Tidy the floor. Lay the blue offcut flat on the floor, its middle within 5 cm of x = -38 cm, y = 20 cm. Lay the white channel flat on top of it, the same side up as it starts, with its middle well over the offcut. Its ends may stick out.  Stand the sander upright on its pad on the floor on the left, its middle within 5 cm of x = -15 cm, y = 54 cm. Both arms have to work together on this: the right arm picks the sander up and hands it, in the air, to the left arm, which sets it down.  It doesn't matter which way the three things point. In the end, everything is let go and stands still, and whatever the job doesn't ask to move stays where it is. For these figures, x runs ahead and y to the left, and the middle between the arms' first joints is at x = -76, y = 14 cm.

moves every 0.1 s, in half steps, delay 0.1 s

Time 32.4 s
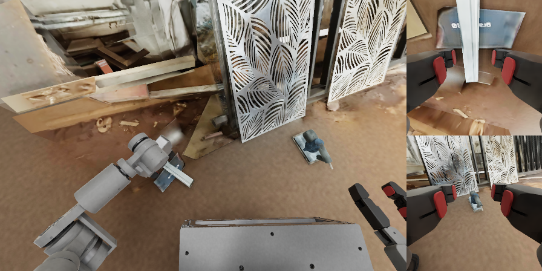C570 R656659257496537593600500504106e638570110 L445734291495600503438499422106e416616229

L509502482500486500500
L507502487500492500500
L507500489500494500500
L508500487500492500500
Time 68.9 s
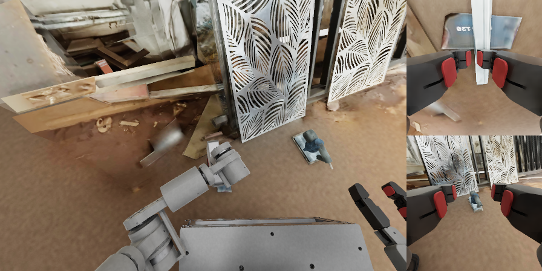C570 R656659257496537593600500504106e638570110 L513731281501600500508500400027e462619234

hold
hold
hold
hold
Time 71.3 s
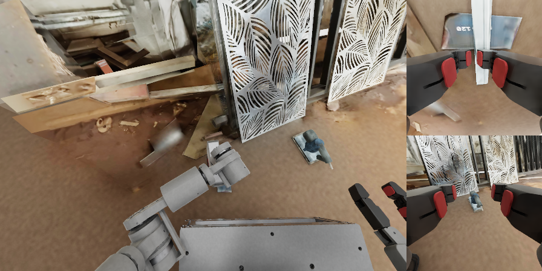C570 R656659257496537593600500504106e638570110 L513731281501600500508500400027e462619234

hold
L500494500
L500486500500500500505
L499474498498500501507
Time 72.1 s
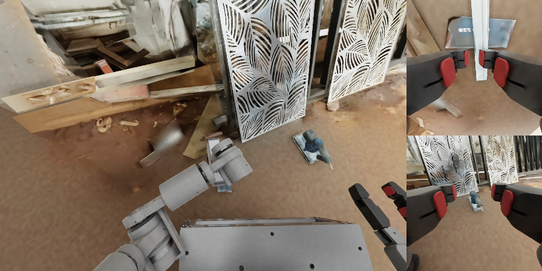C570 R656659257496537593600500504106e638570110 L513726281501600499508499400035e462618235

hold
L499500498498500501508
L500500500500500500510
hold
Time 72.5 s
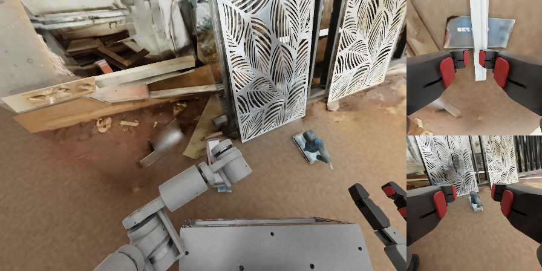C570 R656659257496537593600500504106e638570110 L513726280501600499508499400028e461618235

L499500498500500500508
L497500499498500501511
hold
L500500500500500500507
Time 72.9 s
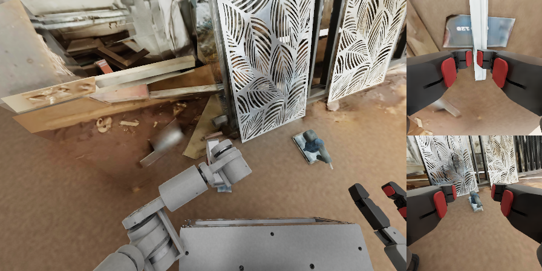C570 R656659257496537593600500504106e638570110 L512726280500600498508498400024e461618235

L503500501500500500510
hold
L500500500500500500505
L500500500500500500511
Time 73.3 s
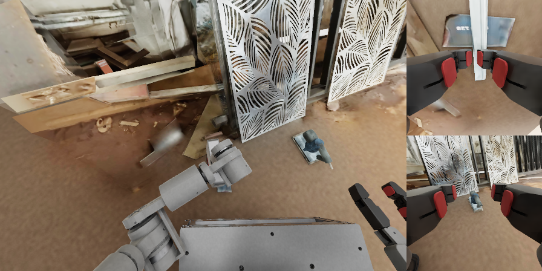C570 R656659257496537593600500504106e638570110 L512726280500600498508498400030e462618235

hold
L500500500500500500508
L500500500500500500516
hold
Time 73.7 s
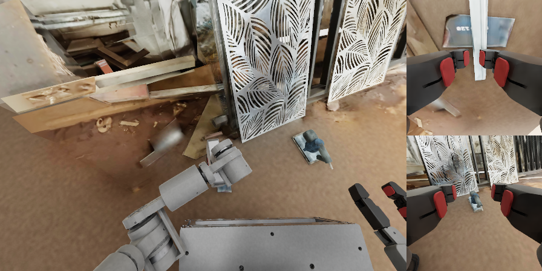C570 R656659257496537593600500504106e638570110 L512726280500600498508498400036e462618235

L500500500500500500508
L500500500500500500517
hold
L500500500500500500508
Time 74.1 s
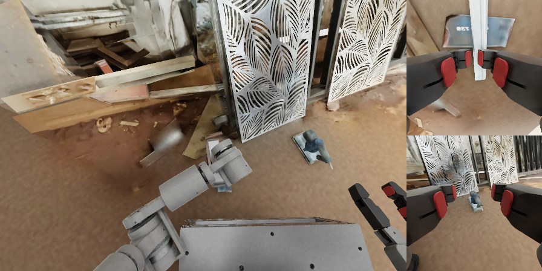C570 R656659257496537593600500504106e638570110 L512726280500600498508498400022e462618235

L500500500500500500517
hold
L500500500500500500506
L500500500500500500516
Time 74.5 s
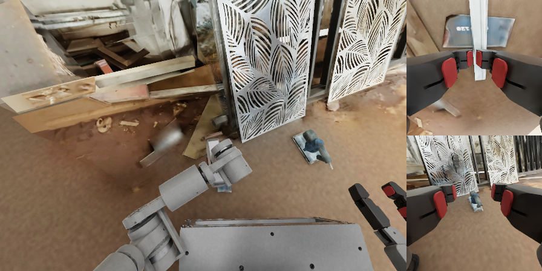C570 R656659257496537593600500504106e638570110 L512726280500600498508498400027e462618235

hold
L500500500500500500507
L500500500500500500517
hold
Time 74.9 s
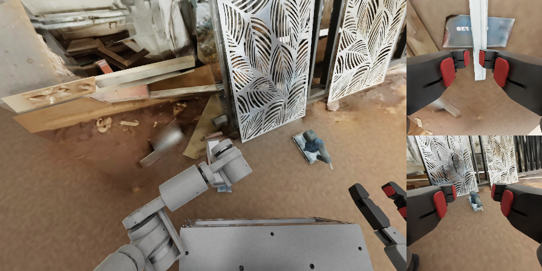C570 R656659257496537593600500504106e638570110 L513726280500600498508498400033e462618235

L500500500500500500505
L500500500500500500523
hold
hold
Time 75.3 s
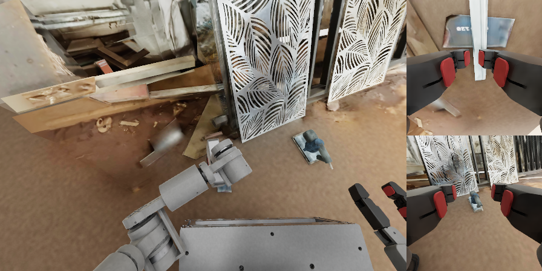C570 R656659257496537593600500504106e638570110 L513726280501600498508498400021e462618235

L499500498500500500518
hold
hold
L501500502500500500515
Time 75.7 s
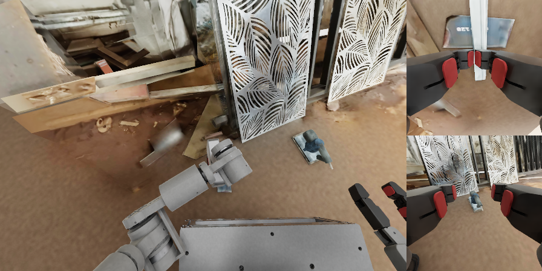C570 R656659257496537593600500504106e638570110 L513726280501600498508498400023e462618235

hold
hold
L500500500500500500514
hold
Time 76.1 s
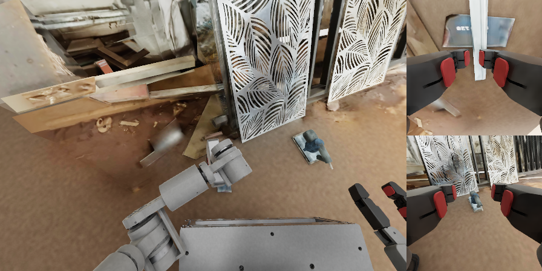C570 R656659257496537593600500504106e638570110 L512726280500600498508498400035e462618235

hold
L500500500500500500514
hold
hold
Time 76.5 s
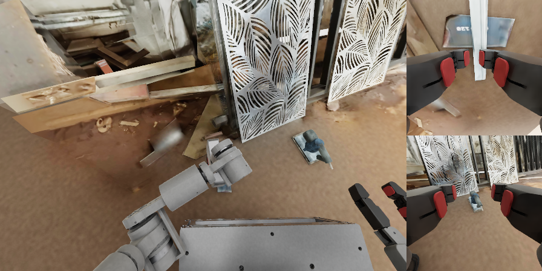C570 R656659257496537593600500504106e638570110 L513726280500600498508498400025e462618235

L500500500500500500513
hold
hold
L500500500500500500513
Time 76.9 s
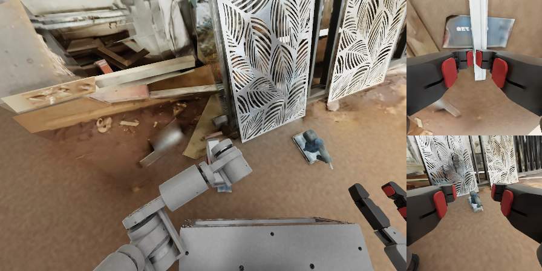C570 R656659257496537593600500504106e638570110 L513726280501600498508498400025e462618235

hold
hold
L500500500500500500511
L500500500500500500511
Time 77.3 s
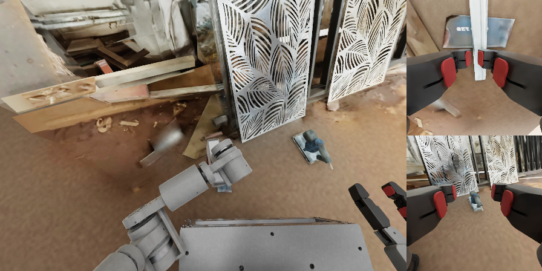C570 R656659257496537593600500504106e638570110 L513726280501600498508498400032e462618235

hold
L500500500500500500508
L500500500500500500511
hold
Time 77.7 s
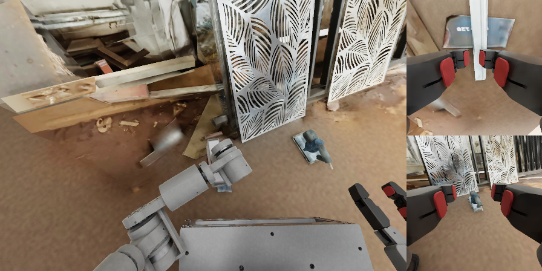C570 R656659257496537593600500504106e638570110 L513726280501600498508498400029e462618235

L500500500500500500508
L500500500500500500510
hold
L500500500500500500508
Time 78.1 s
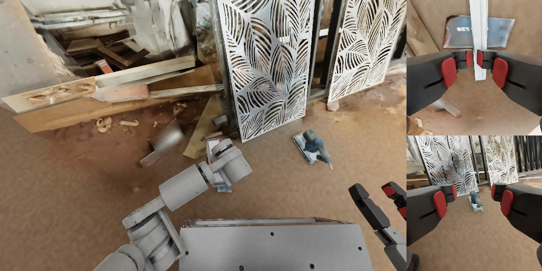C570 R656659257496537593600500504106e638570110 L513726280501600498508498400025e462618235

L500500500500500500510
hold
L500500500500500500509
L500500500500500500510
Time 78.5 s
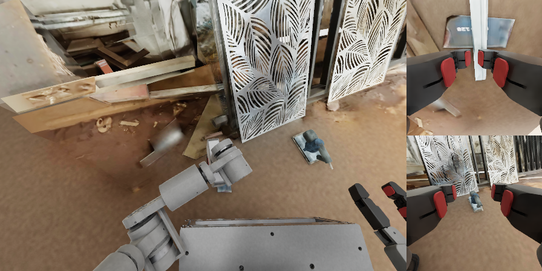C570 R656659257496537593600500504106e638570110 L513726280501600498508498400032e462618235

hold
L500500500500500500509
L500500500500500500511
hold
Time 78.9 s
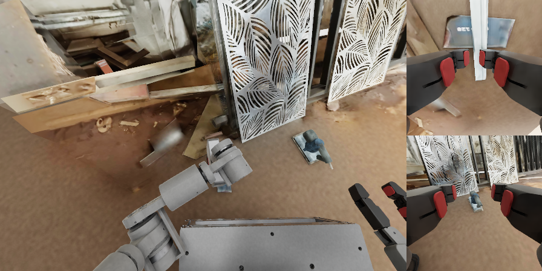C570 R656659257496537593600500504106e638570110 L513726280501600499508498400028e462618235

L500500500500500500508
L500500500500500500510
hold
L500500500500500500506
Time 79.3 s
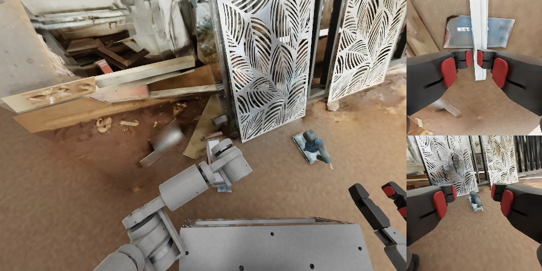C570 R656659257496537593600500504106e638570110 L513726280501600498508498400025e462618235

L500500500500500500517
hold
hold
L500500500500500500524
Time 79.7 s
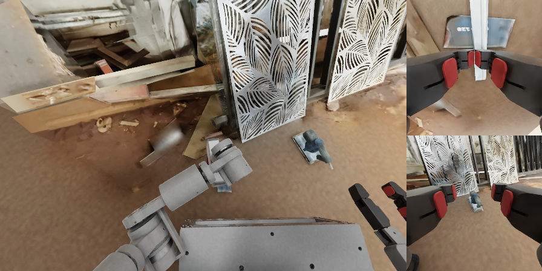C570 R656659257496537593600500504106e638570110 L513726280501600499508498400023e462618235

hold
hold
L500500500500500500525
L492502496e492506494
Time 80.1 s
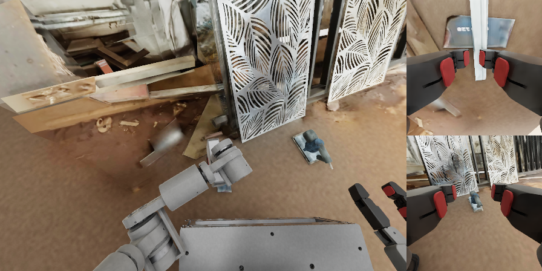C570 R656659257496537593600500504106e638570110 L513726280501600499508498400034e461618235

L472506490500496500500e474518485
L443512480499494498525e453532471
L418514471499492498500e434540458
L399512465498492501500e426538452
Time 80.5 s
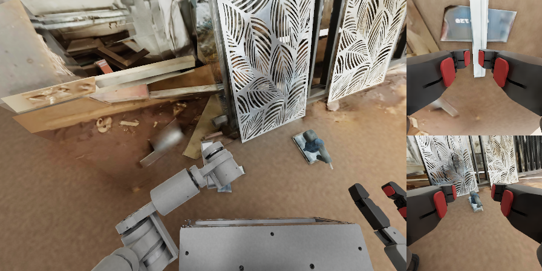C570 R656659257496537593600500504106e638570110 L506727278502600499511499401020e455622231

L393506467499492503525e427532449
L398502469501492504500e432526450
L414498475503494503500e442518455
L447498483501496502515e464510472
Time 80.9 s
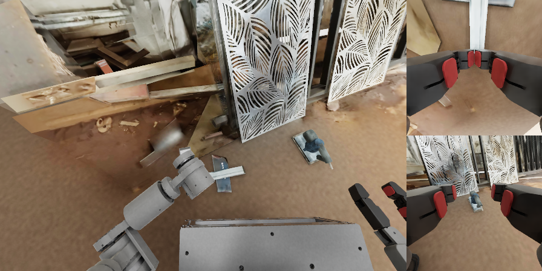C570 R656659257496537593600500504106e638570110 L485728272501600499517499401023e441629222

L479500492e486504490
L495500497
L500500500502500499518
hold
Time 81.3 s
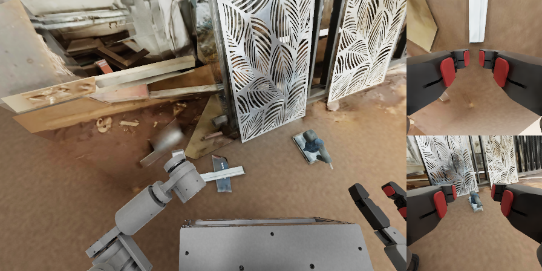C570 R656659257496537593600500504106e638570110 L480728270500600499518499402035e437630219

hold
L500500500500500500514
hold
hold
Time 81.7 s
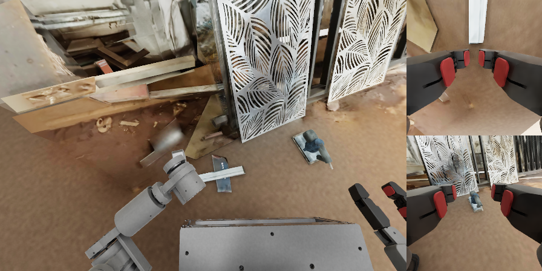C570 R656659257496537593600500504106e638570110 L480728270501600500518500402022e437630218

L500500500500500500514
hold
hold
L500500500500500500514
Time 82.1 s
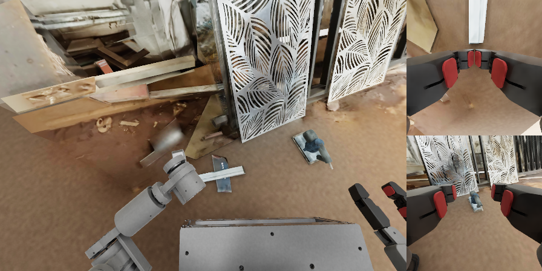C570 R656659257496537593600500504106e638570110 L480728270501600500518500402024e437630218

hold
hold
L500500500500500500514
hold
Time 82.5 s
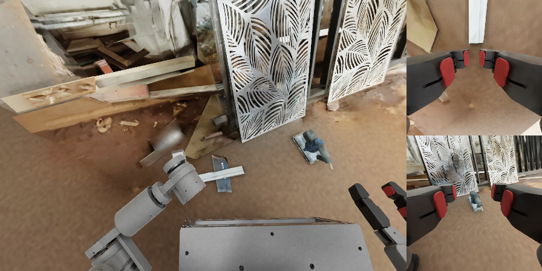C570 R656659257496537593600500504106e638570110 L480728270501600500518500402035e437630218

hold
L500500500500500500514
hold
hold
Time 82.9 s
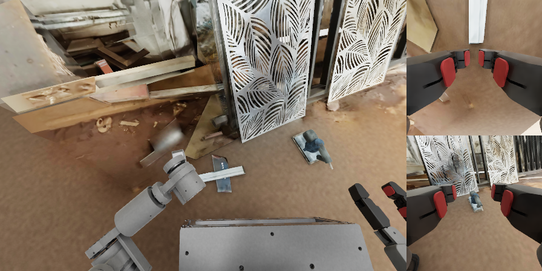C570 R656659257496537593600500504106e638570110 L480728270501600500518500402024e437630218

L500500500500500500514
hold
hold
L500500500500500500512
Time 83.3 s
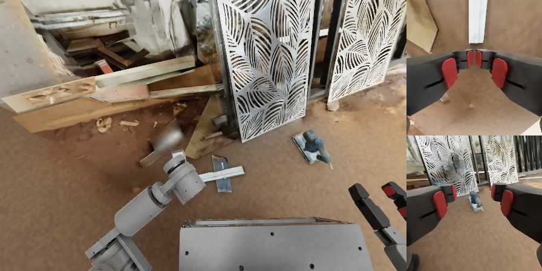C570 R656659257496537593600500504106e638570110 L480728270501600500518500402025e437630218

hold
hold
L500500500500500500513
hold
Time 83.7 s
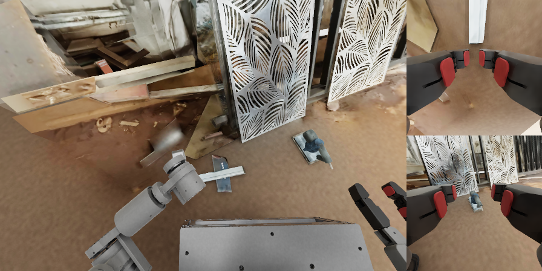C570 R656659257496537593600500504106e638570110 L480728270501600500518500402035e437630218

hold
L500500500500500500514
L500500500500500500509
hold
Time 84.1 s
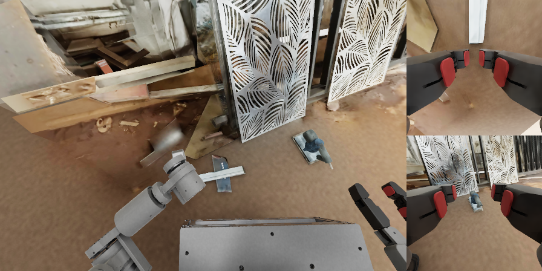C570 R656659257496537593600500504106e638570110 L480728270501600500518500402027e437630218

L500500500500500500510
L500500500500500500505
hold
L500500500500500500506
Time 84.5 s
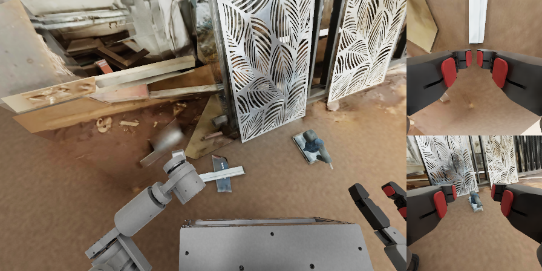C570 R656659257496537593600500504106e638570110 L480728270501600500518500402024e437630218

L500500500500500500510
hold
L500500500500500500506
L500500500500500500522
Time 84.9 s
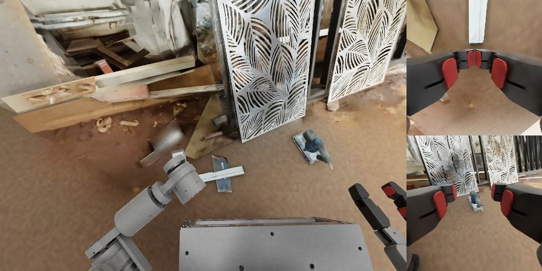C570 R656659257496537593600500504106e638570110 L480728270501600500518500402024e437630218

hold
hold
L500498500500500500519
hold
